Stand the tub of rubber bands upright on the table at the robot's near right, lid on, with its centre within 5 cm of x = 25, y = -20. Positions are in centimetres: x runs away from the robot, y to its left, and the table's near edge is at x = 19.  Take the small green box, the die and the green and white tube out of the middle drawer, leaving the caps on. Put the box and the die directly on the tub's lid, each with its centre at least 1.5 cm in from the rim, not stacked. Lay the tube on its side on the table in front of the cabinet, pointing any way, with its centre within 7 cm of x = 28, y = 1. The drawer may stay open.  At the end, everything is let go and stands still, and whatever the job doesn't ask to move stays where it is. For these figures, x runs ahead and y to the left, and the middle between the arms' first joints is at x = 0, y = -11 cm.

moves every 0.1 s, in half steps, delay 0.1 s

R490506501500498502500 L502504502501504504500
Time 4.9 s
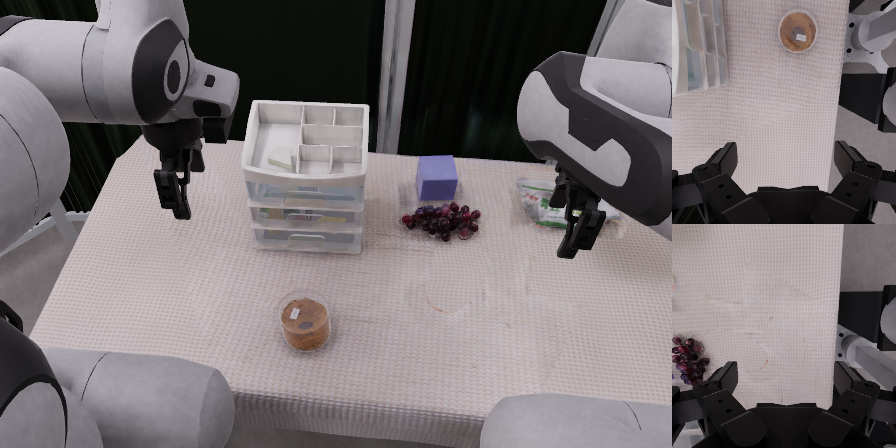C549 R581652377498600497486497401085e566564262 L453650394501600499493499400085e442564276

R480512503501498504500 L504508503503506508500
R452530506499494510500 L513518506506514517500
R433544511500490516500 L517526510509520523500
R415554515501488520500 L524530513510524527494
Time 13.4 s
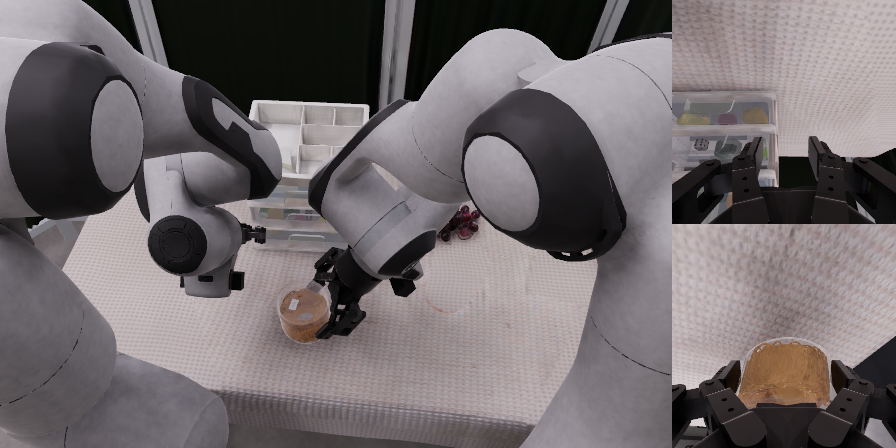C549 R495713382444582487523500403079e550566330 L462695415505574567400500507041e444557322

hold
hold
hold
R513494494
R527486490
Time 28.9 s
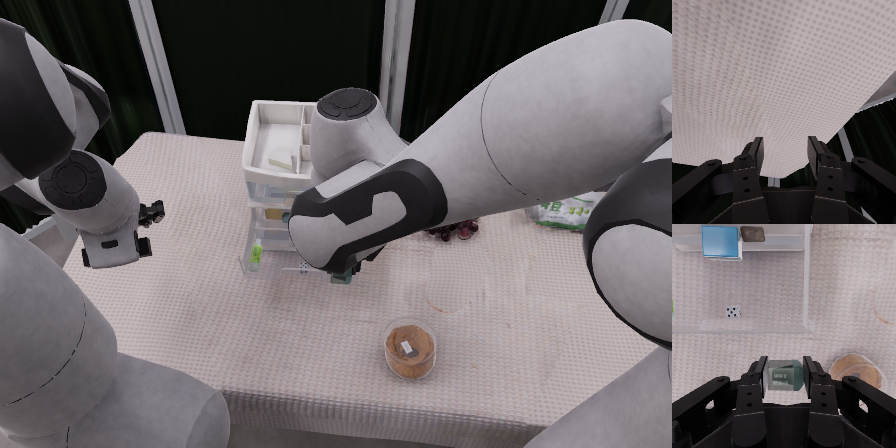C549 R512688385501600504599499487031e563557303 L419689414488585552403500477040e433558320

R581526439502534500490
R581532439502532502490
R579532439502532502490
R564536451502526502490
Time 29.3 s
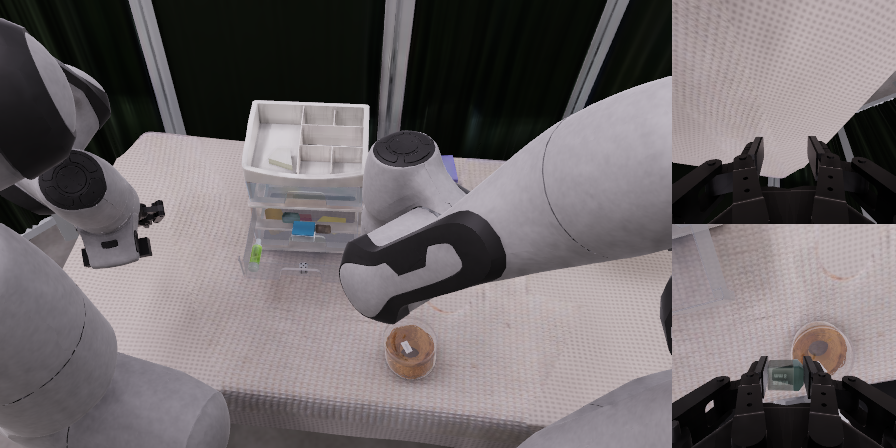C549 R528694372502600504593500463031e569557293 L419689414488585552403500477040e433558320

R550542463502520500490
R520542485500510500490
R506538497
R495524505
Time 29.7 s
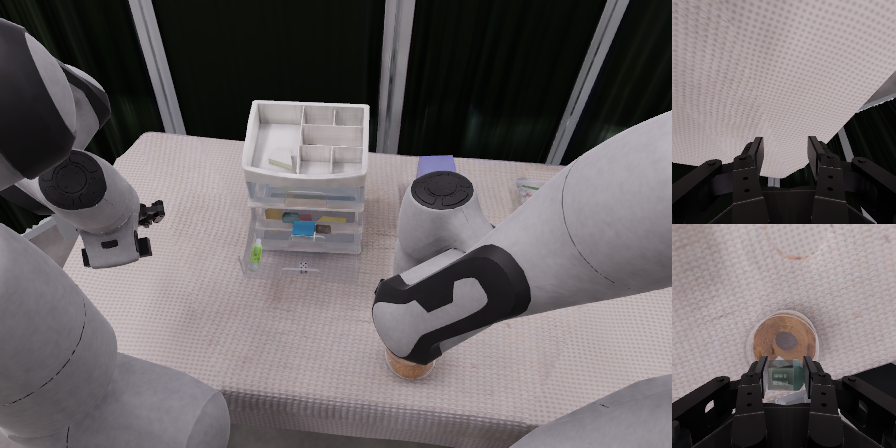C549 R535702367502600504590500455031e569557292 L419689414488585552403500477040e433558320

R499516504
R498506502502500500518
R498504502502500500518
R498502500502500500518
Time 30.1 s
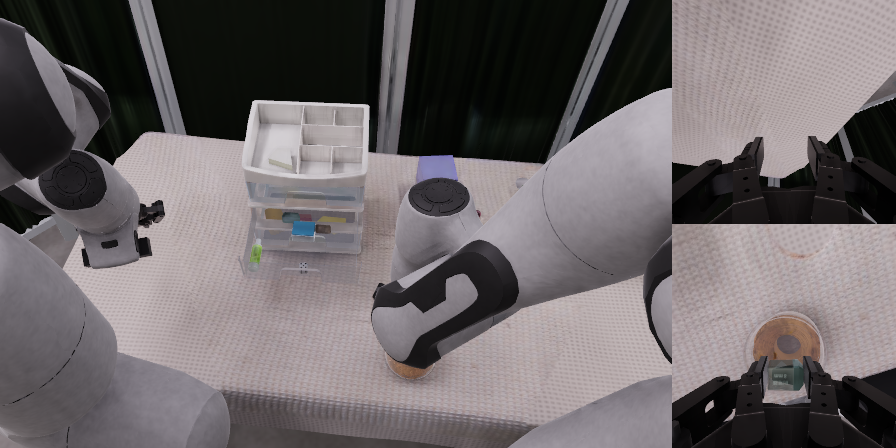C549 R534704367502600504590500456038e567556296 L419689414488585552403500477040e433558320

R500502500500500500512
hold
hold
hold
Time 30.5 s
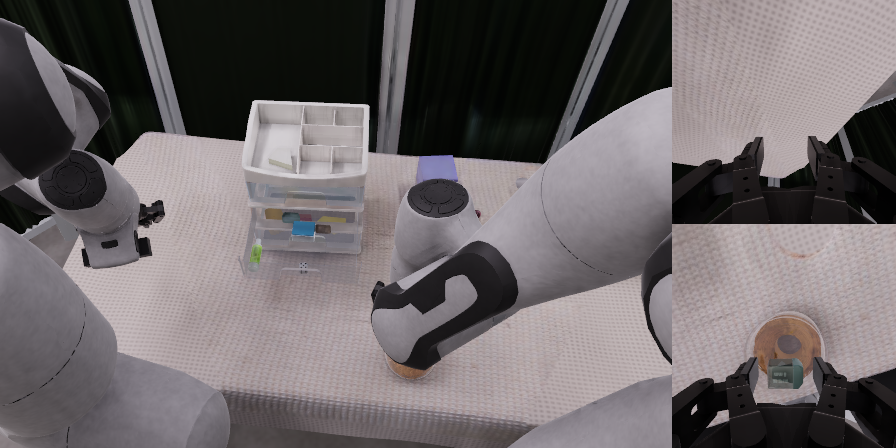C549 R535704367502600504590500456049e568557295 L419689414488585552403500477040e433558320

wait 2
R500486500
R500472500
R485448512500496500500
R471436524500490500500
R438446551498478500494
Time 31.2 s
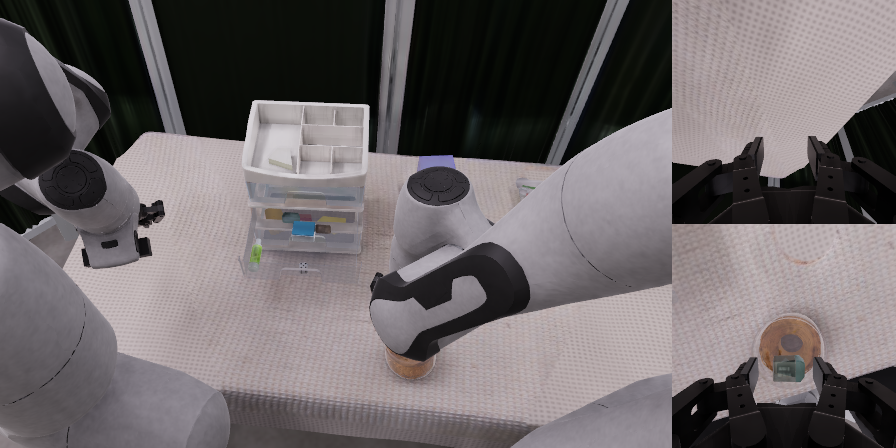C549 R532695370502600505591500459049e569557292 L419689414488585552403500477040e433558320

R420462567498470500494
R406478579498468500491
R408482579498468498495
R409486577498468498491
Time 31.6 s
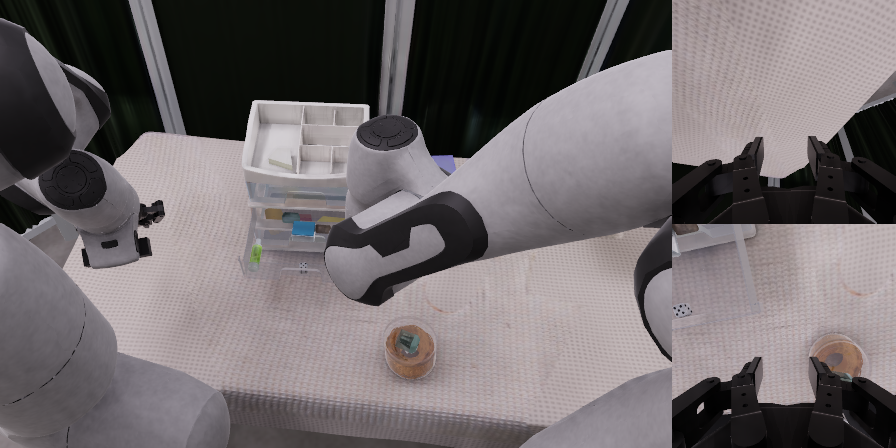C549 R514689385501600506598500481039e564557302 L419689414488585552403500477040e433558320

R407492577498468498495
R417500572498474500495
R426498564498480500500
R446504546500486500500
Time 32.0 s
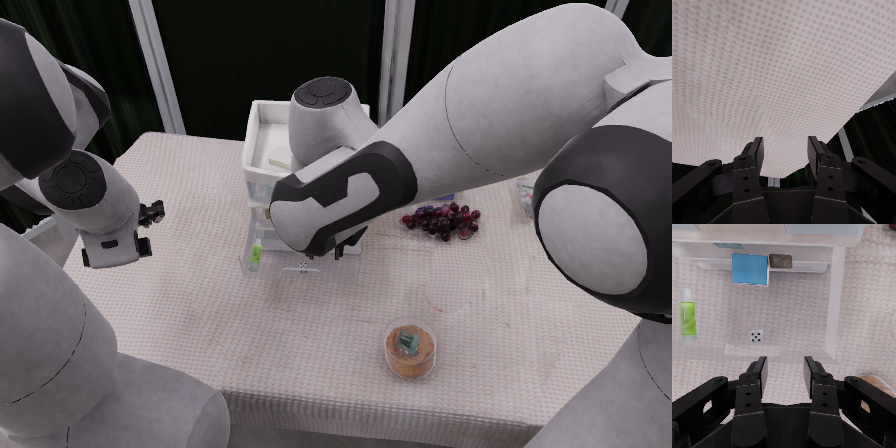C549 R497689400500600505600500500031e555561317 L419689414488585552403500477040e433558320

R456512534500492498500
R478532515
R489544508
R498540502
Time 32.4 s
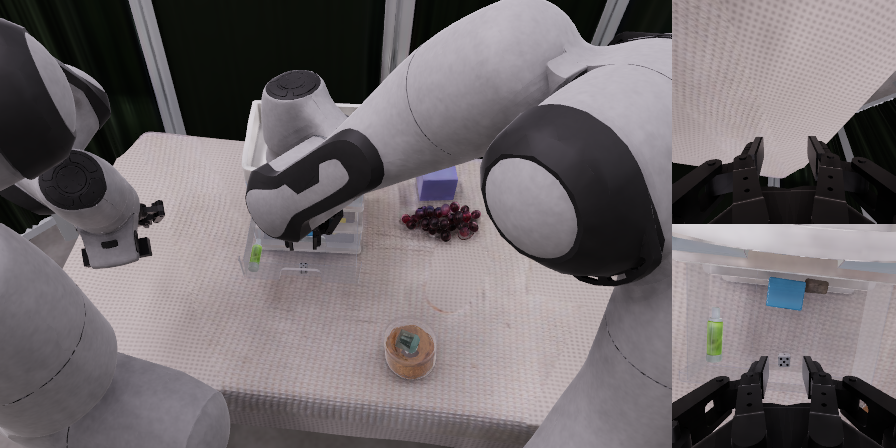C549 R491695404501600505600499504031e551564325 L419689414488585552403500477040e433558320

R500528500
R500508500
hold
hold
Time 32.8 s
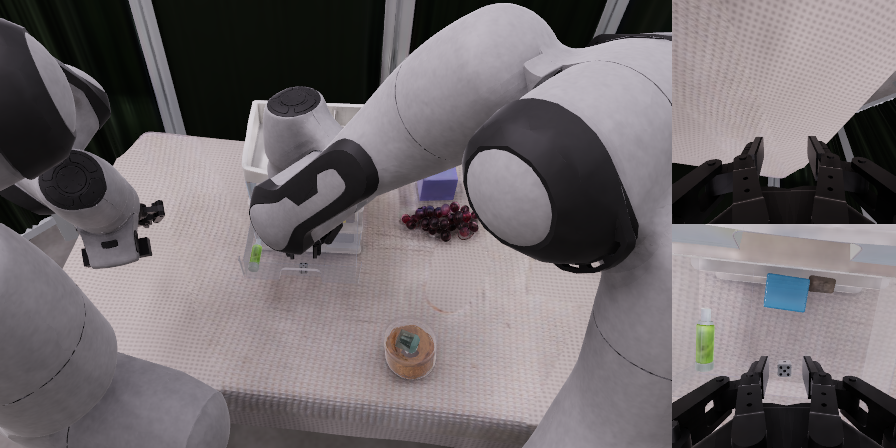C549 R491698404501600505600499504031e549566328 L419689414488585552403500477040e433558320

hold
R499506496
R499514494
R499526494
R498532498
R498524500
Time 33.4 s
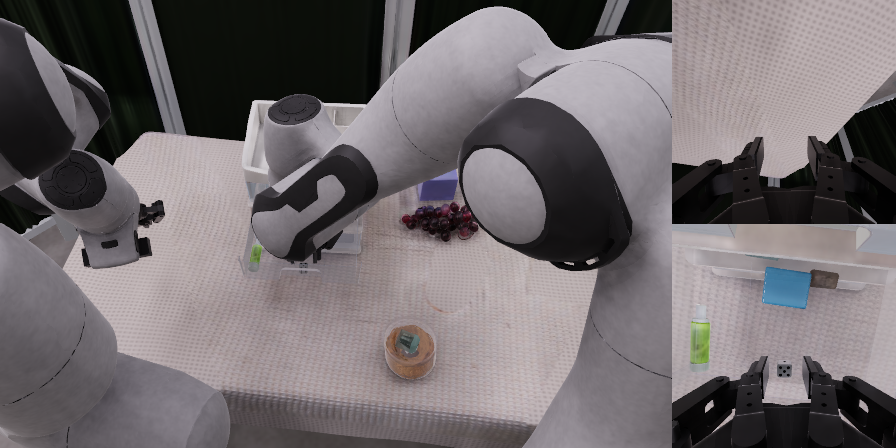C549 R491703403501600505600499504031e548566329 L419689414488585552403500477040e433558320

R500516502
R500506502500500500469
R500504500500500500469
R498502500500500500472
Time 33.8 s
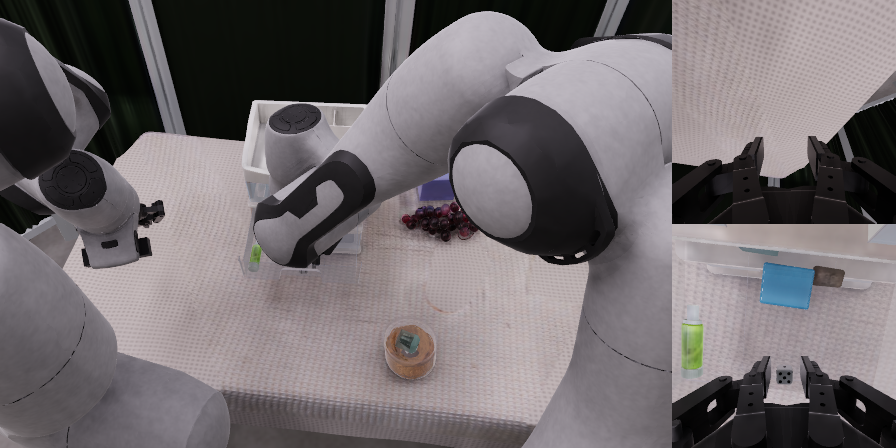C549 R491705403501600505600499504019e548567331 L419689414488585552403500477040e433558320

R498500500500500500481
R498500500500500500486
R498500500500500500486
R500490502500500500486
R501480506
R501448504
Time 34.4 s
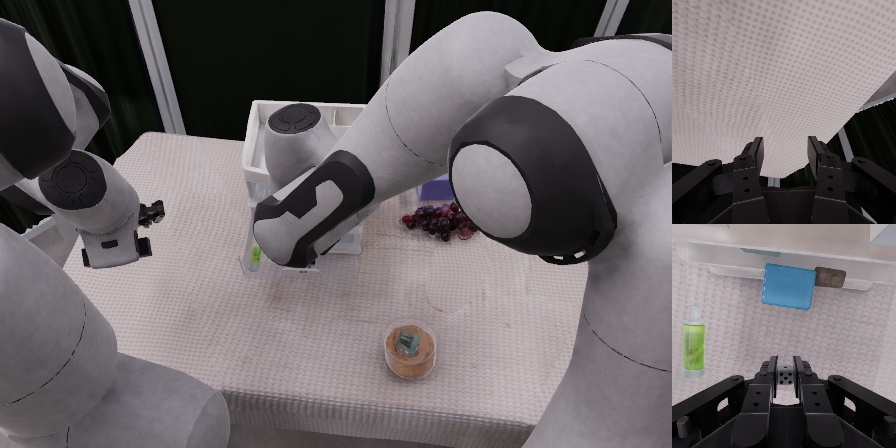C549 R491703404500600506600499504014e549566329 L419689414488585552403500477040e433558320

R502424502
R499428496
R501452496
R500488498
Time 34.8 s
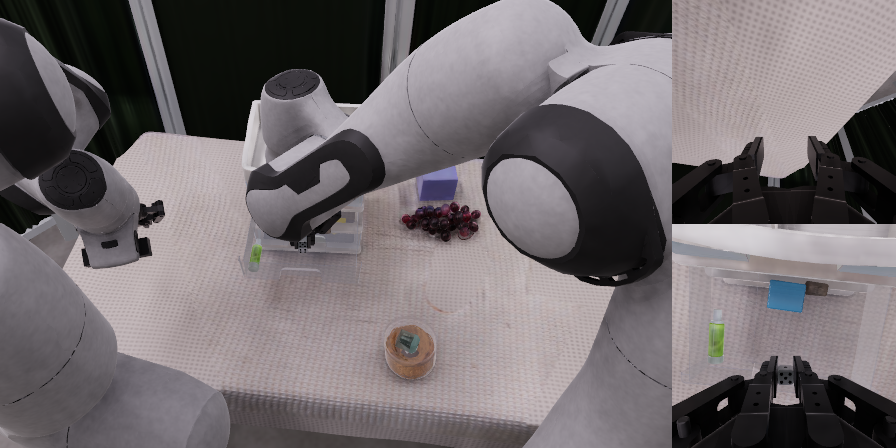C549 R491690404501600506600499504014e552563324 L419689414488585552403500477040e433558320

R502498500
hold
hold
hold
hold
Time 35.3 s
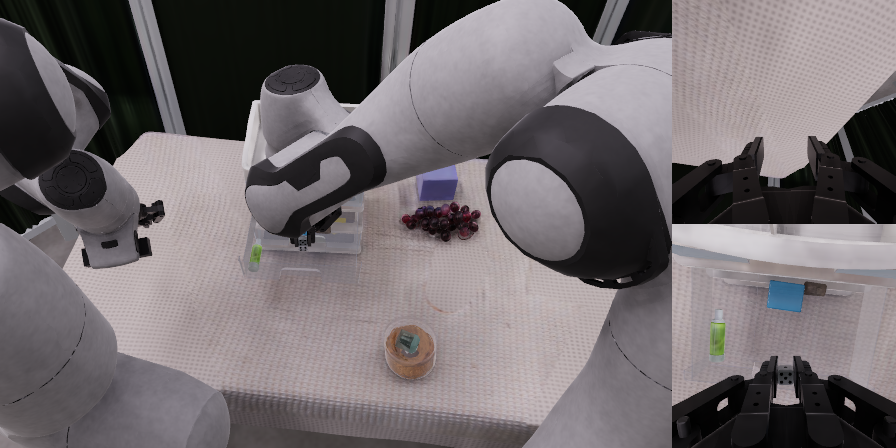C549 R491690404501600505600499504014e552563323 L419689414488585552403500477040e433558320

hold
hold
R517498488500504500490
R533498477500510500490
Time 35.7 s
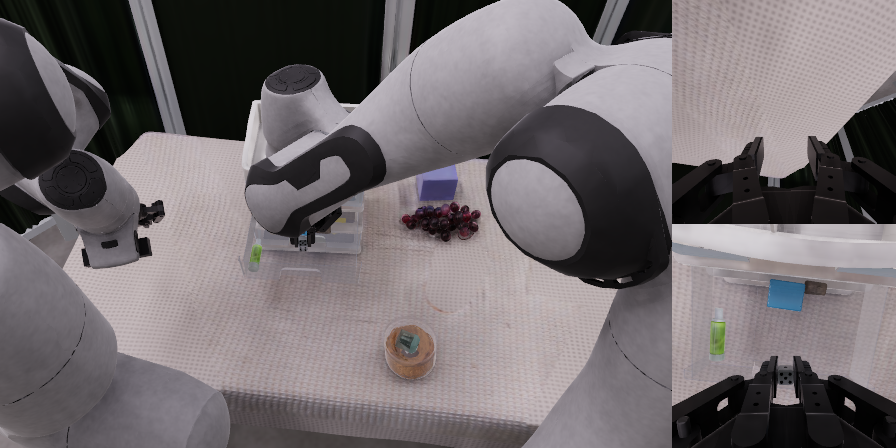C549 R492690404501600505600499503014e553562321 L419689414488585552403500477040e433558320

R568496453500520500490
R591496439500528502490
R606498429502530502490
R602502432502530502490
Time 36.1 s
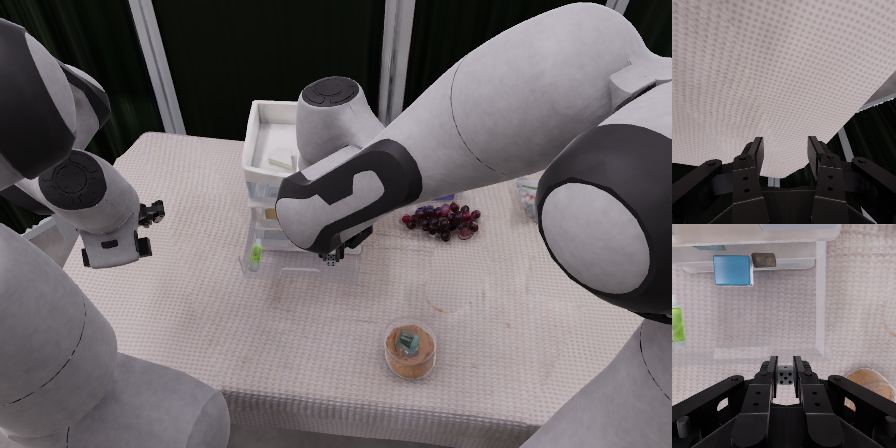C549 R509689393501600504599499485014e560559311 L419689414488585552403500477040e433558320

R594512435502530500490
R592520437502528500490
R591526441502526500490
R589530442502526500490
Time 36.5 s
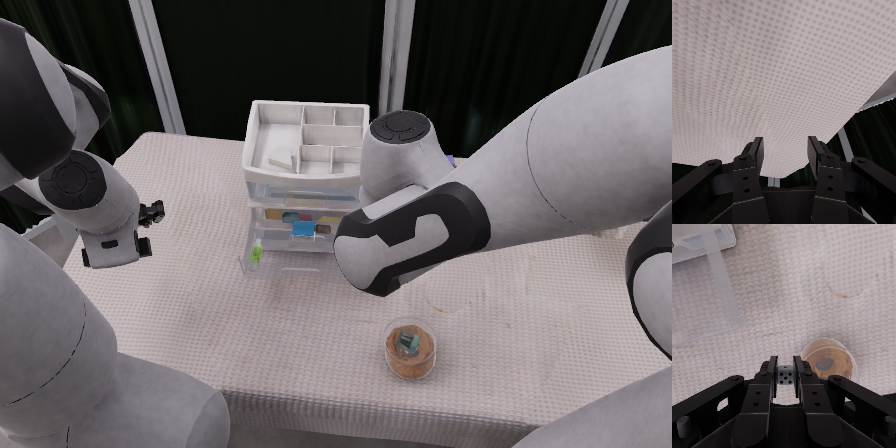C549 R529693379502600504593499464014e567557298 L419689414488585552403500477040e433558320

R561540462502520500490
R537550477502510500490
R509550493
R502544502
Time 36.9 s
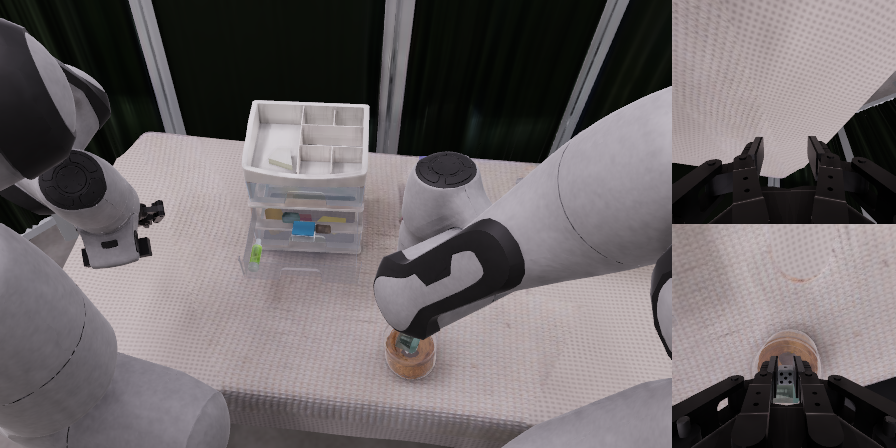C549 R538702373503600504590499455014e568557296 L419689414488585552403500477040e433558320

R499526504
R498516502
R500506502500500500517
R498504502500500500517
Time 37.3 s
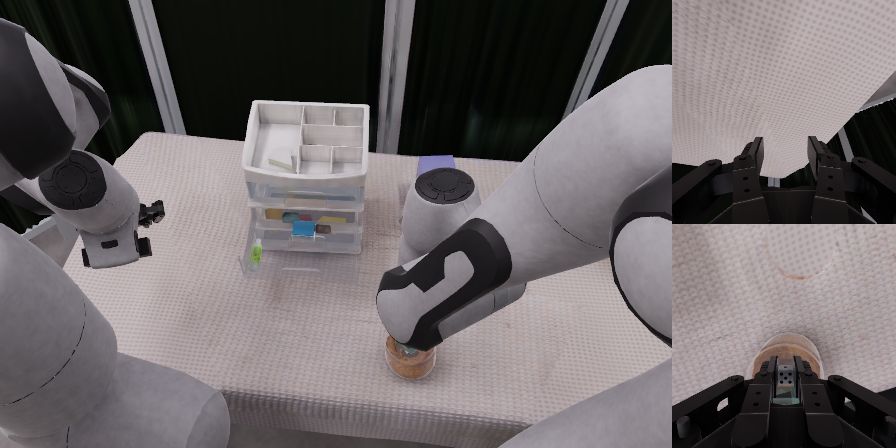C549 R538706373503600504590499455014e566557302 L419689414488585552403500477040e433558320

R498502502500500500517
R498502502500500502509
hold
hold
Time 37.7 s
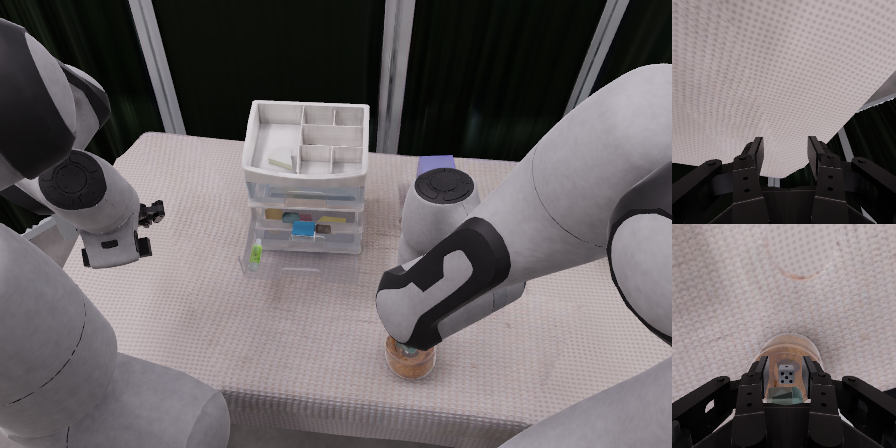C549 R538706374502600504590500455031e566557303 L419689414488585552403500477040e433558320

hold
hold
hold
hold
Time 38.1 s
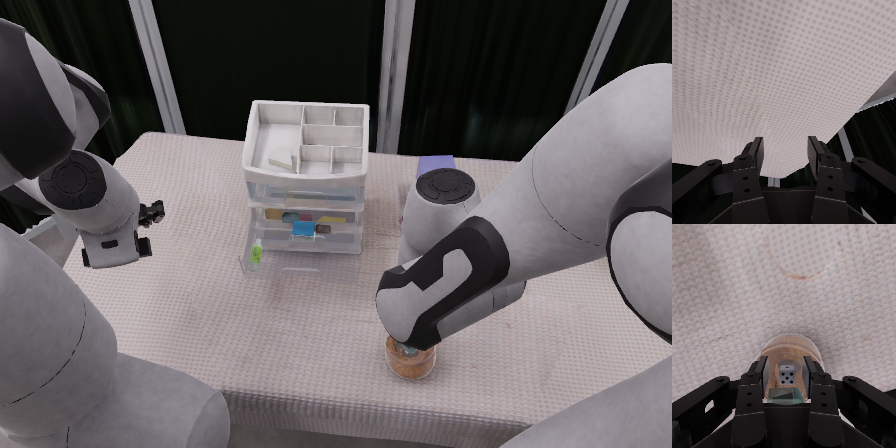C549 R538706374502600504590500455031e566557302 L419689414488585552403500477040e433558320

R500486500
R500470500
R485448508500510500500
R470438514500518500500
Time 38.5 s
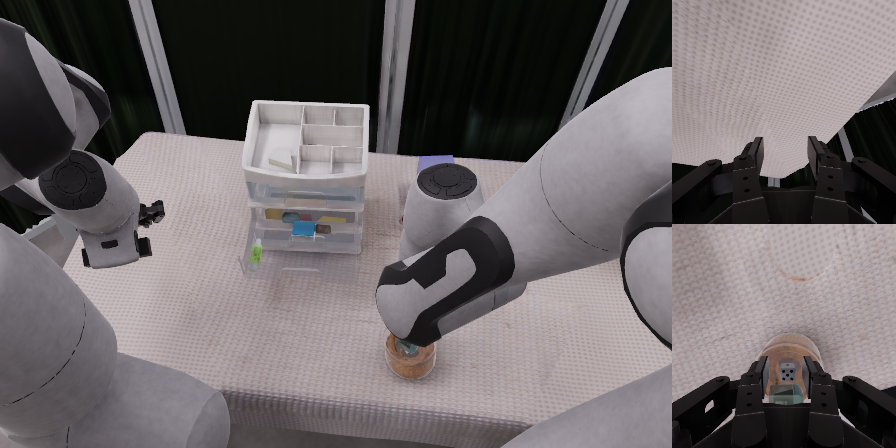C549 R537701374502600505588501453031e567557299 L419689414488585552403500477040e433558320

R439450530498532500493
R418466539498544500493
R407478547496548501490
R409478546496550501495
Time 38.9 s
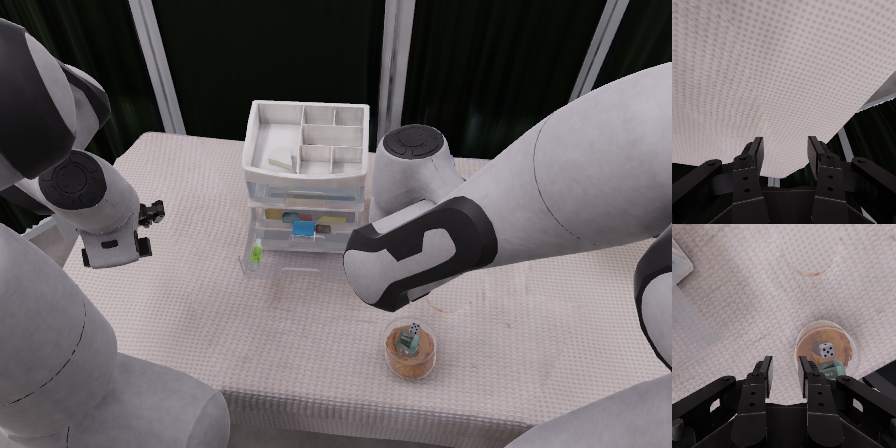C549 R522693382502600503571501430022e565557299 L419689414488585552403500477040e433558320

R414476550498550500492
R410480548498548500500
R402494551498548500491
R399500556498548500495
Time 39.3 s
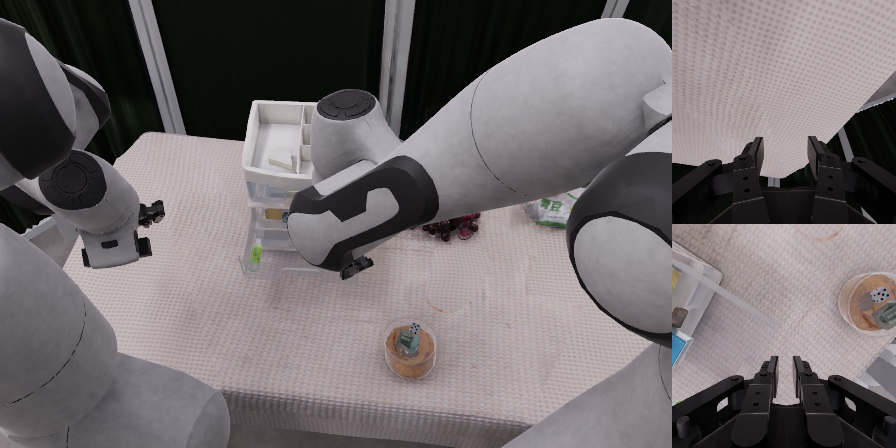C549 R503689392501600501540501409014e558559312 L419689414488585552403500477040e433558320

R395502558498548500491
R393502557498548500495
R402502553498544500493
R412502550498540500500
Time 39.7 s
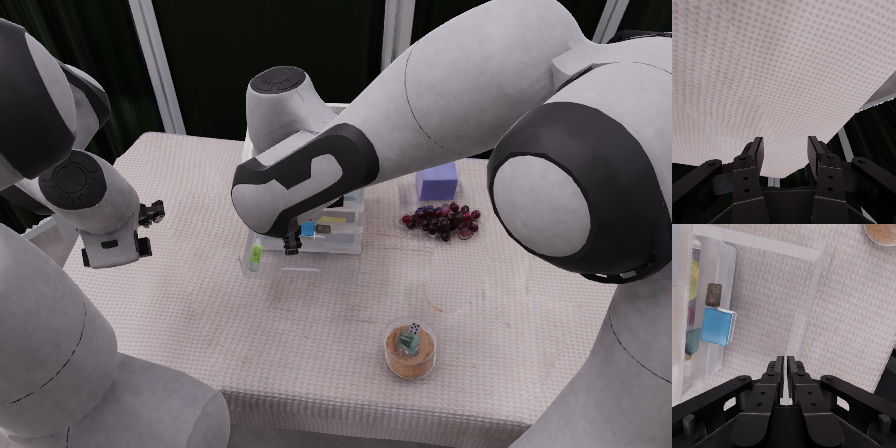C549 R481690403500600500506500400004e550565327 L419689414488585552403500477040e433558320

R440500534498528500500
R463498523500516500500
R489498508500506498500
R498498502
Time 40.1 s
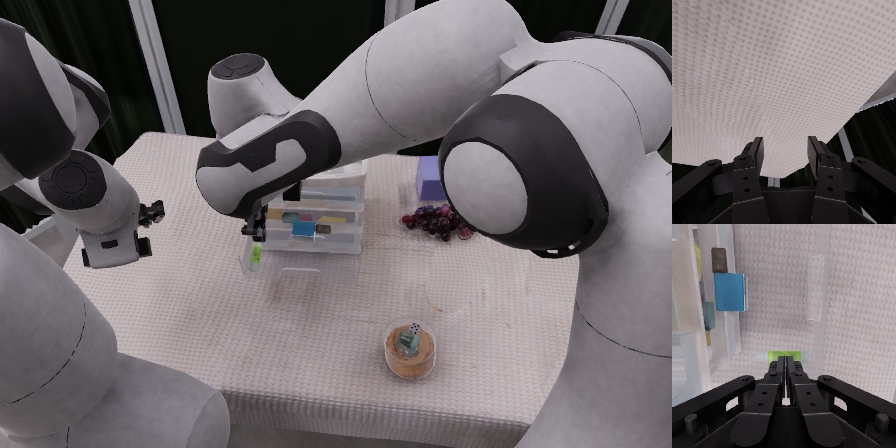C549 R472691408500600500492500400001e546570334 L419689414488585552403500477040e433558320

hold
R500496502
R500496502
R500496502
hold
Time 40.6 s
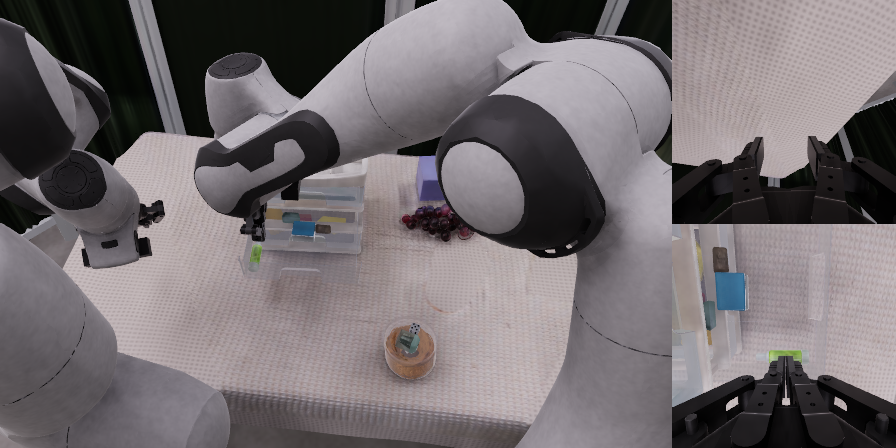C549 R473691408500600499492499400001e545570334 L419689414488585552403500477040e433558320

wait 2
R494504499
R490510499
R488528500
R490542503
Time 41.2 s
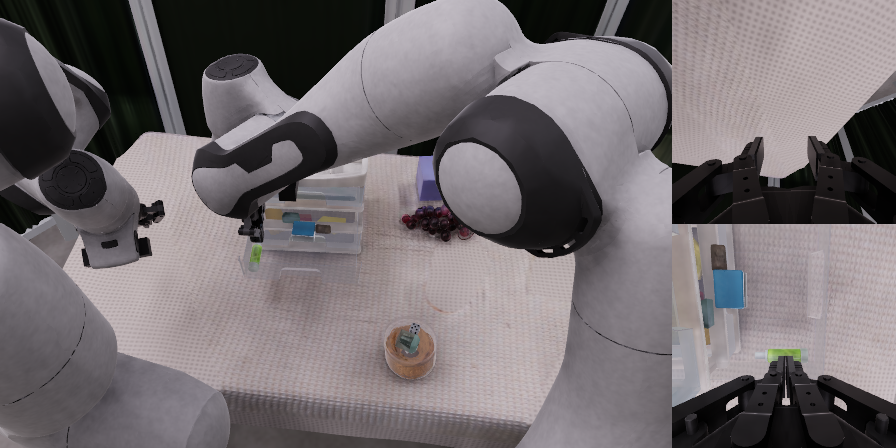C549 R471693408500600499492499400001e544571336 L419689414488585552403500477040e433558320

R494546503
R496538503
R498522502
R498516502
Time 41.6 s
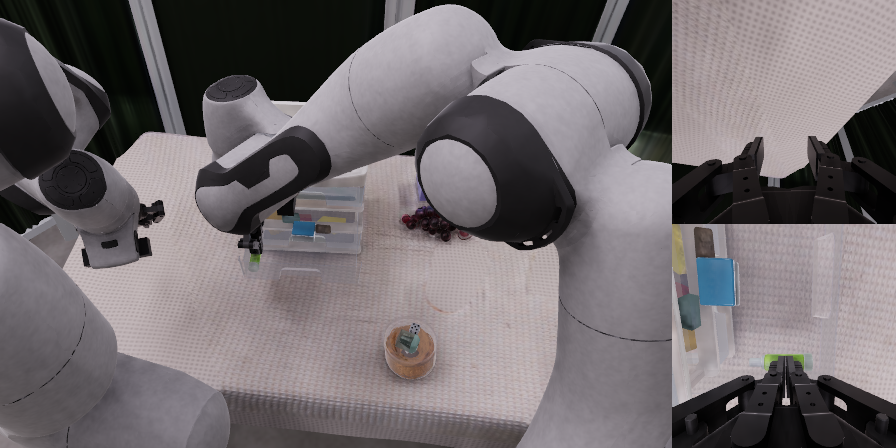C549 R471700408500600499492499400001e542574339 L419689414488585552403500477040e433558320

R500508502
R502504500
R514502498
R528502496
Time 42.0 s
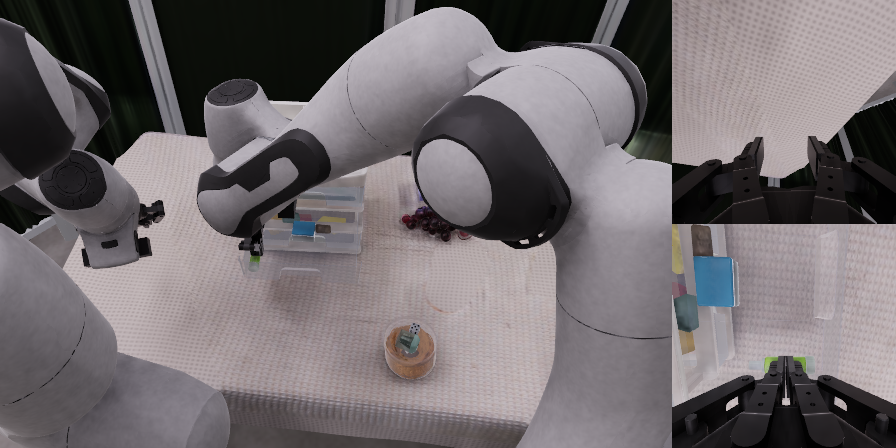C549 R471701408500600499492499400001e543574339 L419689414488585552403500477040e433558320

R536502495
R534502495
R510496497
R488488500
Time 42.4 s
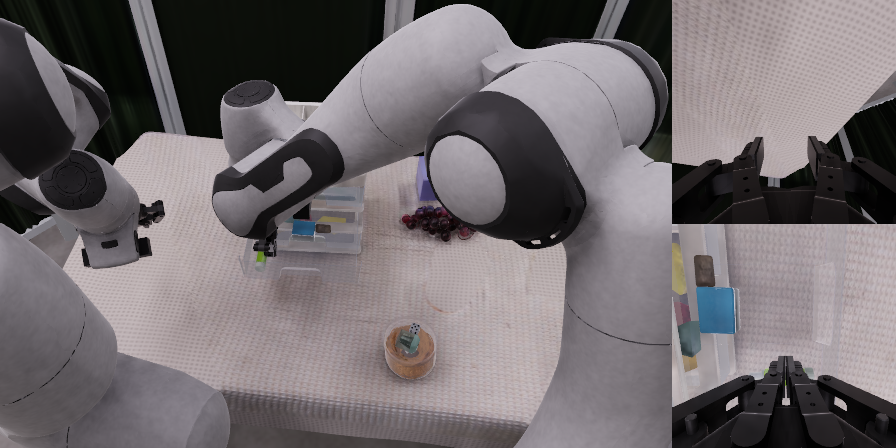C549 R477701408501600499492500400001e544573338 L419689414488585552403500477040e433558320

R468490500
R464500499
R476512501
R492514503
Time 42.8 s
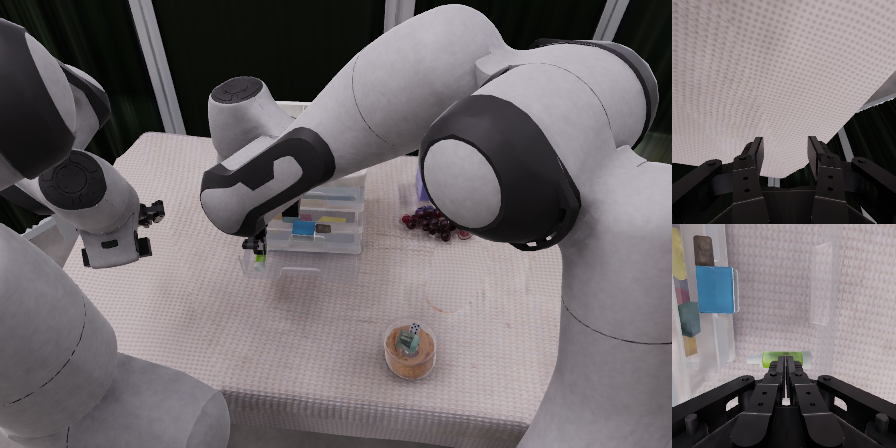C549 R471701408500600499493499400001e543573338 L419689414488585552403500477040e433558320

R506506503
R508502501
R520502497
R532502496
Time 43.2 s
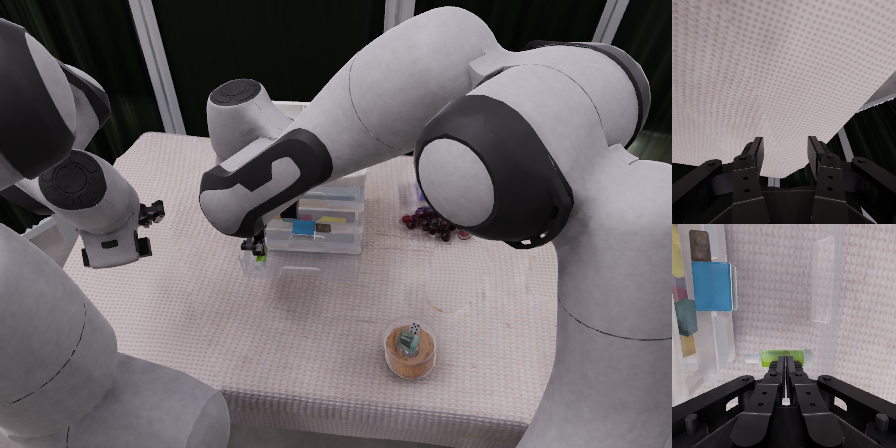C549 R473701408501600499492499400001e543573339 L419689414488585552403500477040e433558320

R536502495
R534502495
R529502494
R532504496
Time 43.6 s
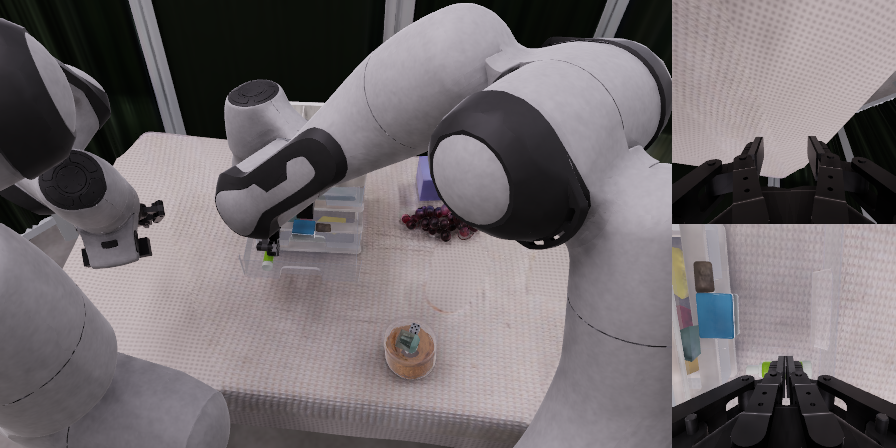C549 R480701408501600499492499400001e545571337 L419689414488585552403500477040e433558320

R520488497500494502499
R506472497502490502499
R494472499506454499514
R494490499510418497507
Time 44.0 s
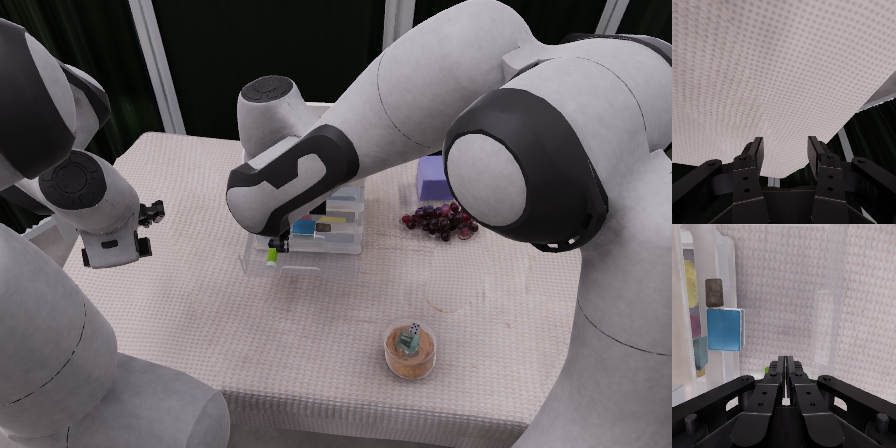C549 R482697408501600502509502400004e548569335 L419689414488585552403500477040e433558320

R498506502512408496512
R501504506514410498500
R497496504514410498514
R494494503512410498509
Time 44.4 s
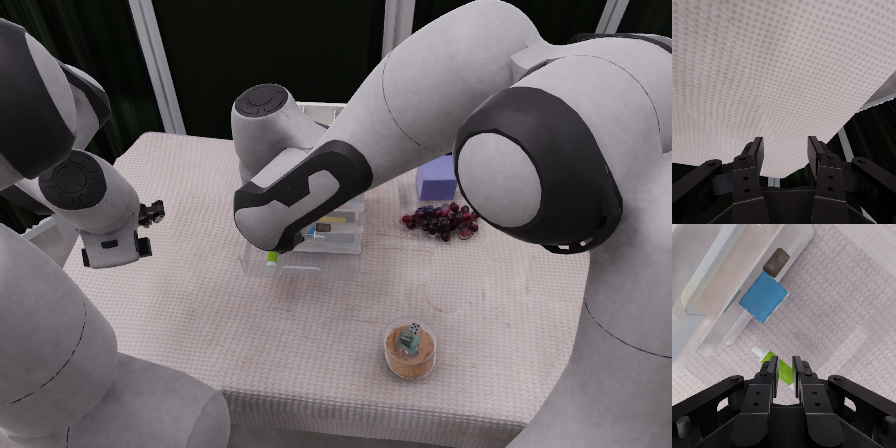C549 R481697409499599512570509429016e549568334 L419689414488585552403500477040e433558320

R498498502512410496515
R499498504512410496508
R498498502510434499510
R498498500506456499500
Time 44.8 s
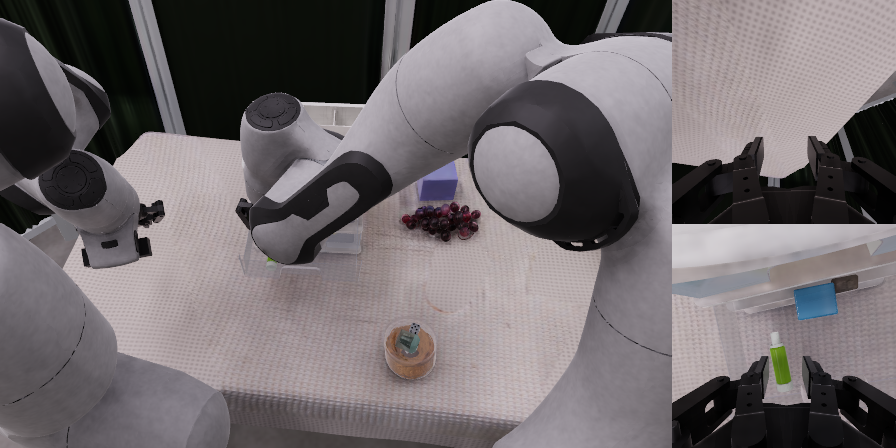C549 R480697409493598518598510483031e551568334 L419689414488585552403500477040e433558320

R500500498502478500500
R498500498500494500500
hold
hold
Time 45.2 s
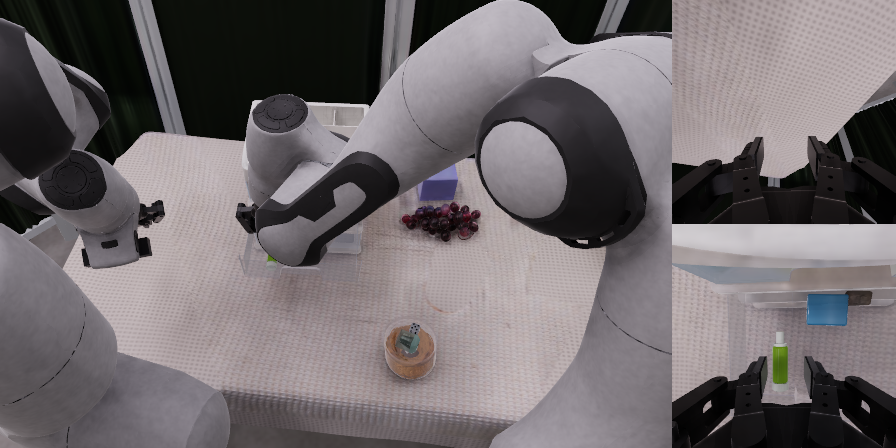C549 R480697409492598518599510492034e552568334 L419689414488585552403500477040e433558320

hold
R496504499
R494508499
R494522499
R496532503
R498534502
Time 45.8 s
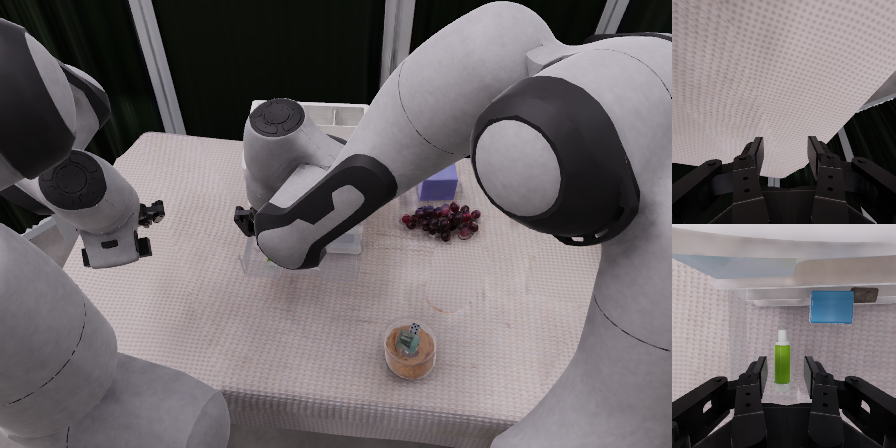C549 R479700409492598518599509492034e552569336 L419689414488585552403500477040e433558320

R498526502
R498512502
R498508502
R498504502500500502466
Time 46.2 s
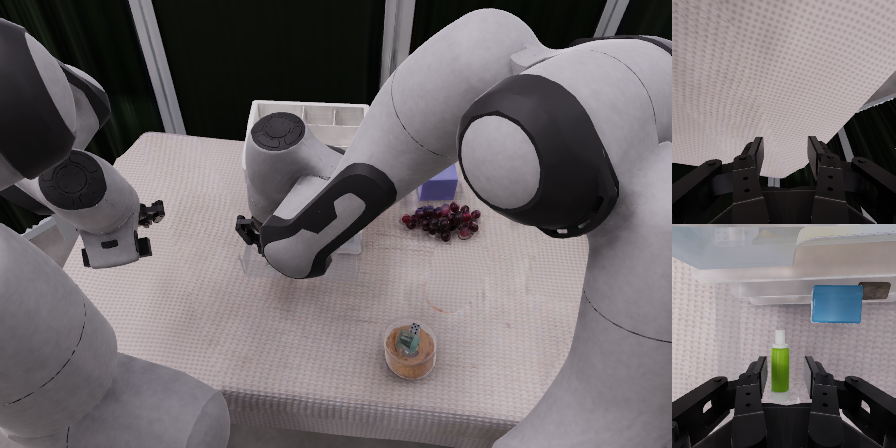C549 R479704409492598518599509492034e550571338 L419689414488585552403500477040e433558320

R498504502500500502466
R498502502500500502470
R500502500500500500479
R500502500500500500483
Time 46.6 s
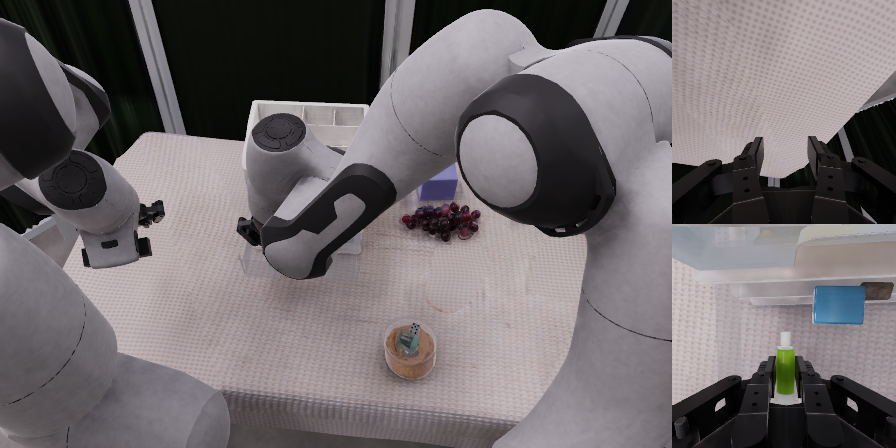C549 R479704409491598518599510492017e551571338 L419689414488585552403500477040e433558320

R500502500500500500483
R504492499500500500483
R506482499
R508448499
R506422497
R503426496
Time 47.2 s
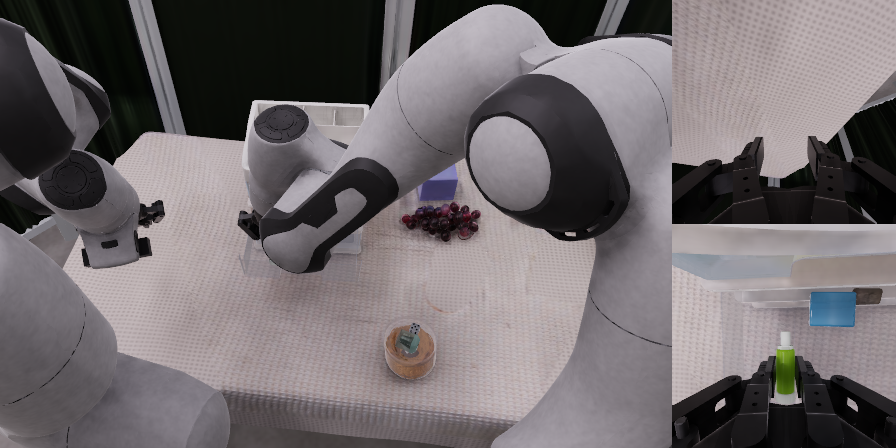C549 R480696410491598518599510492017e552568335 L419689414488585552403500477040e433558320

R501450494
R501484496
R502494498
hold
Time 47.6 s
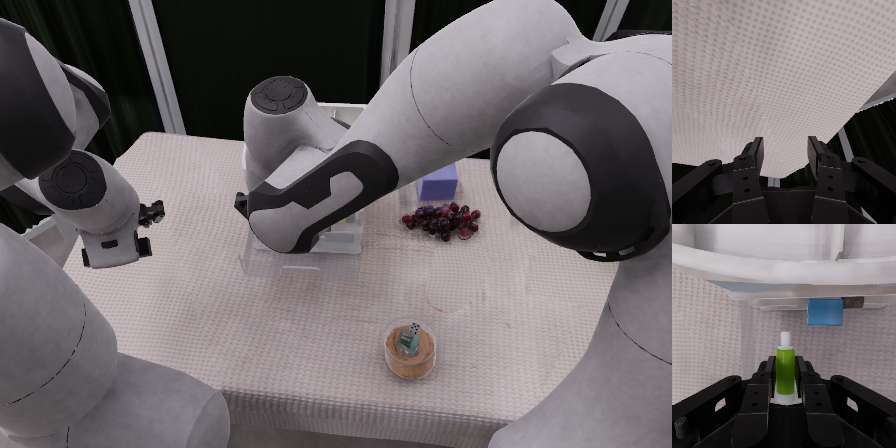C549 R480690410491598518599510492017e554565330 L419689414488585552403500477040e433558320

hold
hold
hold
R504498485
R506496471500500498490
